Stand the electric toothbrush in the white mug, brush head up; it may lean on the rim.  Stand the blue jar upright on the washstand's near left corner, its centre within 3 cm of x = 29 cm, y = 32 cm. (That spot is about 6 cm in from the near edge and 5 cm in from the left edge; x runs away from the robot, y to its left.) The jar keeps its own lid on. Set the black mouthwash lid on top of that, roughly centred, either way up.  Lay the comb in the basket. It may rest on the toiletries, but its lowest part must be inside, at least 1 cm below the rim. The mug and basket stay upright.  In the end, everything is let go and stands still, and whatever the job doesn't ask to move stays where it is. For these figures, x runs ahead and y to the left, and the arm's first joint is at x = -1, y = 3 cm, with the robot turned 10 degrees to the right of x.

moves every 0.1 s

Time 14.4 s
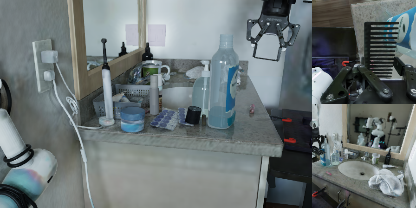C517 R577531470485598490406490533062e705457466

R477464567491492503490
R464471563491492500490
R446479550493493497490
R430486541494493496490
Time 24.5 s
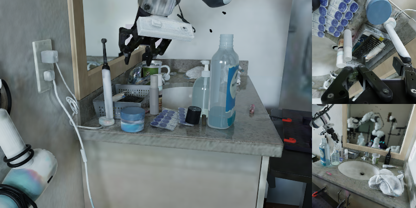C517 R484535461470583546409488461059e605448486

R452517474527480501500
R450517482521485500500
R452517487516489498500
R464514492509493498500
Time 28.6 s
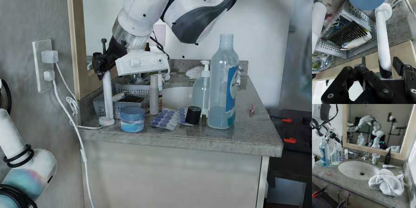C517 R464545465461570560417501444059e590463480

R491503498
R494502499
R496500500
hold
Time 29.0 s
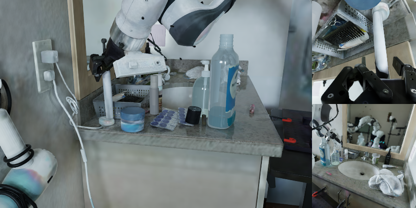C517 R462546464460569560418501443059e589464480

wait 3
R502500500
R502500500
R502500500
R502500500
R502500500
R502500500
R502500500
R502500501
R502500501
R502501501
R502501501
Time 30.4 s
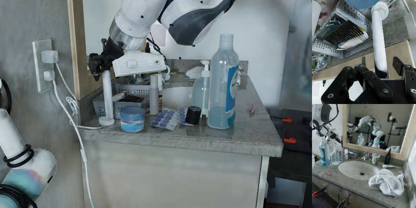C517 R462545464460569559418501443059e589464480

R502500500500500500460
R502500500500500500460
R501500500500500500460
R501499501500500500460
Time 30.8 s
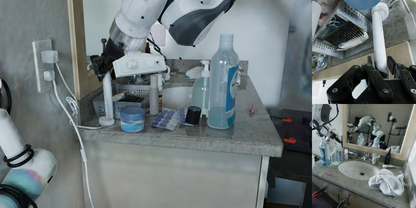C517 R462546464460570559418501443032e589464480

R501499501500500501463
R501499501500500501473
R501499501500500501475
R501499501500500501475
R501499500500500501475
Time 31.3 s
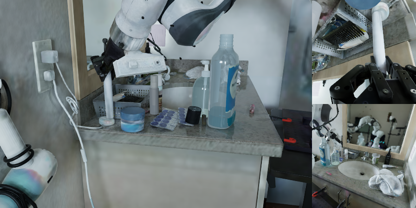C517 R462546464460569560418501443025e589464480

hold
hold
hold
hold
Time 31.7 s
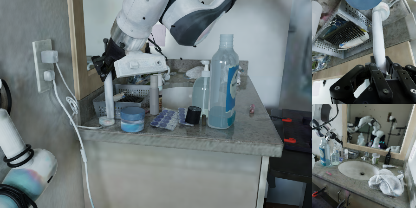C517 R462546464459569560418501443025e589464480

R499489499
R498479498
R499461498
R499447497
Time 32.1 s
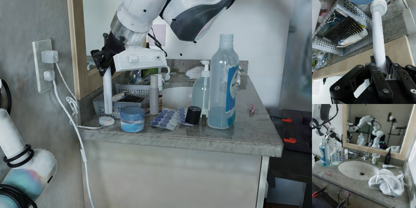C517 R462542464458569559418499443025e590462480

R504440509
R508438520500501496490
R515444541500502495490
R520450557500502495490
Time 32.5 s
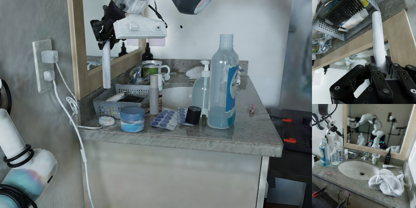C517 R462522471456567560418497443025e597455484

R526462572500501495490
R530472578499500495490
R532481581499499496490
R533486582499499497490
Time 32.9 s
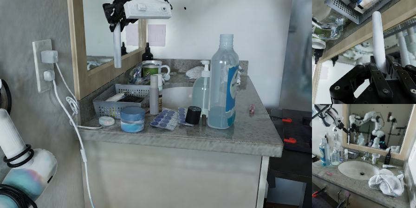C517 R467512496459568561417499445025e607446492

R533490581499499497490
R533492580499499497490
R531493580499498497490
R530492579499498498490
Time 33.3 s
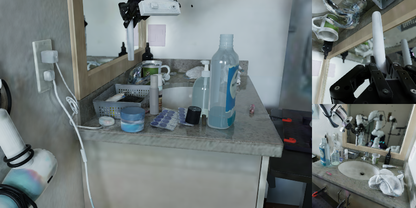C517 R476511523460568562417501445025e617440498

R528493579
R527493578
R525495578
R523498577
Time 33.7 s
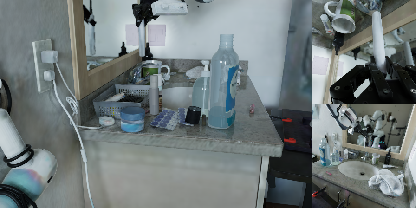C517 R484511549460568562417501445025e624437502

R521502576
R519505575
R514506565498498499490
R510506556
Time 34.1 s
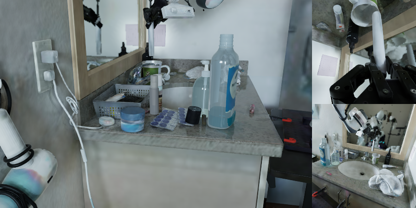C517 R493515573460569561417501445025e626437506

R502505540
R497504528
R491501515
R489498507
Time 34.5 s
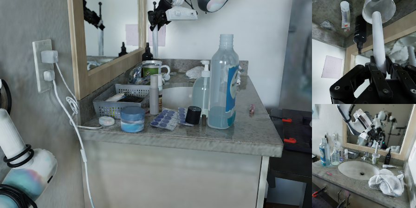C517 R496517582460569560417500445025e626437508

R487495504
R487494503
R488494503
R488494503
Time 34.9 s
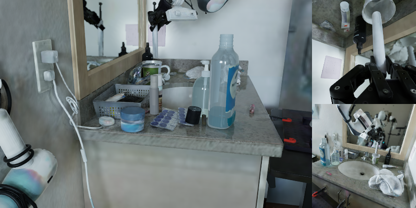C517 R496517581460569560417500444025e626437509

R488494504
R489495504
R492498503
R495500502
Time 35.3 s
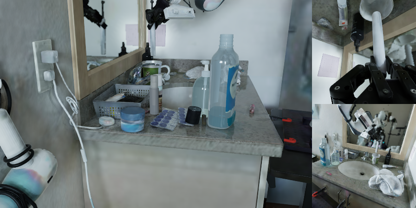C517 R493516582459569559418500443025e625438509

R498501501
hold
R502500500
R503499500
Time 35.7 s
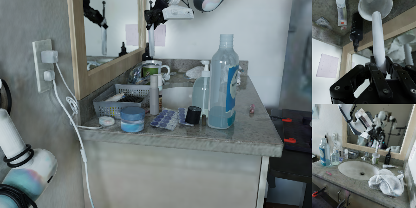C517 R492516582459569559418500443025e624438510

R503499500
R503499500
R503499500
R503499499
R503499499
R502499499
R502498499
R502498499
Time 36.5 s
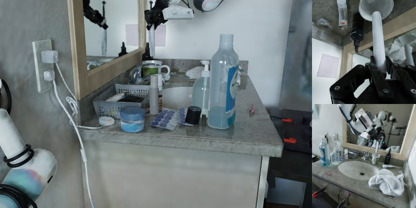C517 R493516583459569559418501443025e624438510

R502499499
hold
R502501499
R502501499
R502501499
R502511499
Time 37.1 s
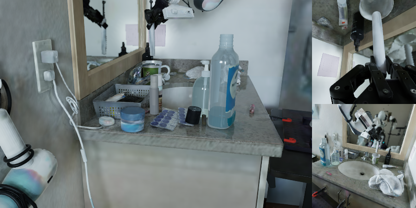C517 R493516583459569560418501443025e624438510

R502522499
R501537500
R499549501
R495558502
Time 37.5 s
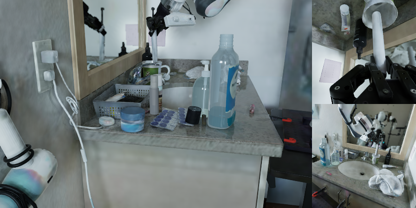C517 R495523582462570560417502445025e623439510

R492562501
R491556501499498503490
R491548501499498503490
R490535500499498503490
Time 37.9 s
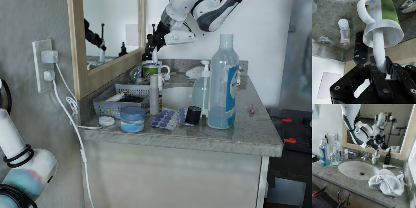C517 R496541582463570561416502445025e617443514

R490525500499498503490
R489517500500497503490
R488512501500497503490
R489509501500497503490
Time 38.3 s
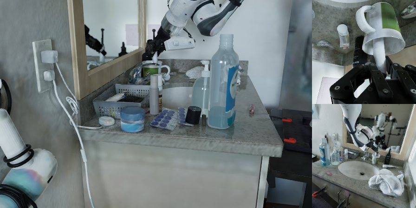C517 R496545582462570561416502446025e615444515

R489508502500497502490
R489507501500497502490
R490507501499497502490
R490506501499497502490
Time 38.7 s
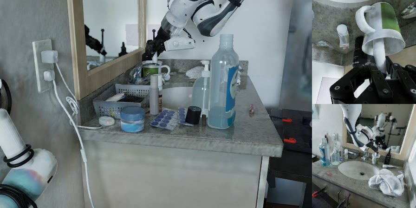C517 R496546582462570560416502445025e615444515

R490506501499497502490
R491505502
R493504502
R495501501
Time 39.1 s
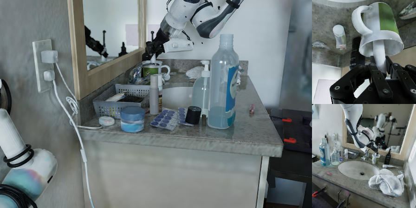C517 R494547582460570559418500443025e613445516

R497499501
R499498500
hold
R502499499
R502500499
R502500499
R502500499
R502500499
R502500499
R502500499
R502500499
R502500499
R502500499
R502500499
R502500499
R502499499
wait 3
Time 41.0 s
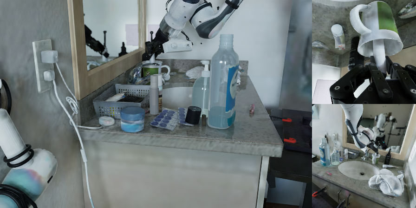C517 R493547582459570559418500443025e613446516

R501499500500500500537
R501499500500500500537
R501499500500500500537
R501500500500500500529
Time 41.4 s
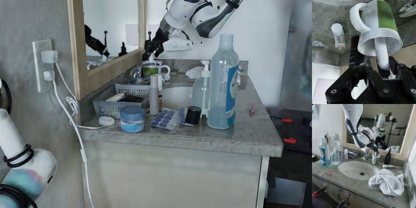C517 R493546582459570559418500443047e613445516

R501502500500500499520
R501503500500500499510
R500503500
R500502501
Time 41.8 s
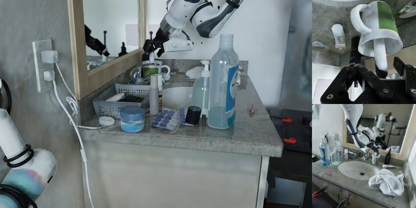C517 R493547582459570559418500443062e613445516

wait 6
R504497493
R509492486
R519484470
R528475457
R530471439497503498508
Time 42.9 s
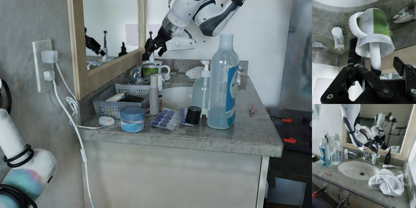C517 R495545577458570558419500442061e616443514

R529471426494505497508
R522476416492506495512
R516482413490506494506
R508489414488506493510
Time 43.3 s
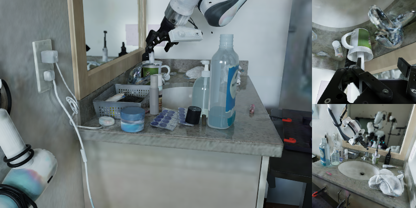C517 R499538550464577553416499446076e625437503

R501493418487506493505
R495495421486506493507
R489495422486506493500
R483494423485506492506
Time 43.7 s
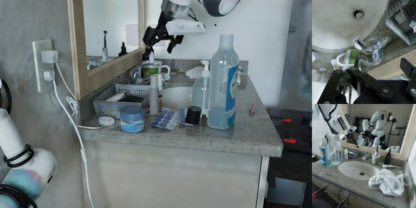C517 R500537527472585545413498450084e627436498

R478495422485506492500
R474500421484506492500
R471504420484506492500
R470509420483506492500
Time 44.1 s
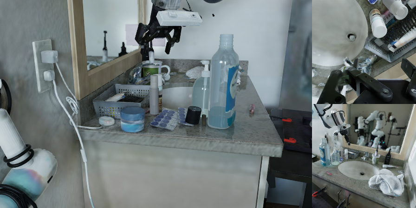C517 R496536499482593533411499454087e620438496

R469512420482507492500
R469518420482508492500
R469522420482509492500
R469530421483509493500
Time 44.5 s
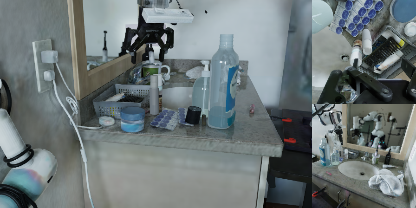C517 R492539479490597520409500458087e610443495

R469536422483509493500
R472543432485509493500
R474547440486508493500e453543486
R479549458489507495500e461538488
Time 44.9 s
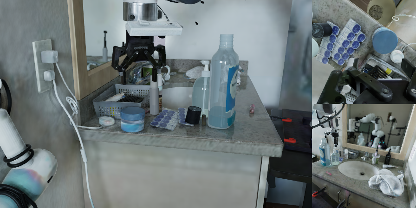C517 R486552456498600505408500462087e597454493

R482549473493506497500
R484540485496506499500
R486532492497505500500
R487519495498505501500
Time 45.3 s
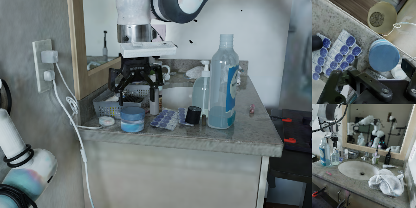C517 R485564451502600501407503463087e590461491

R488509497498505502500
R488503497499504502500
R489501497499504502500
R490502497499504502500
